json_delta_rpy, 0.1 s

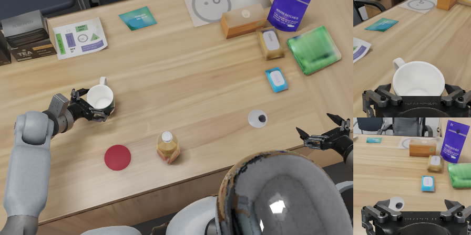R 298 -343 185, 78 21 -59, 24 -97 -2, 102. L 539 257 66, 50 -58 -64, -76 -65 0, 101. Camera -23 119 1288, 34 -7 -94, -19 -98 0

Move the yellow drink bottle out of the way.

{"left": {"position": {"x": -2.6, "y": 2.3, "z": 3.7}}}
